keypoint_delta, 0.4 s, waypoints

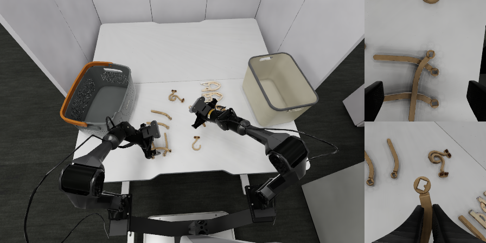R 68 823 508, -46 67 59, 62 -24 75, 10. L -123 871 356, 46 88 12, 25 0 -97, 90. Camera 993, 0 88 48, 100 0 0

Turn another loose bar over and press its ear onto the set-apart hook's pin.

R509527519540538471518540460 L501538523443519471504508487
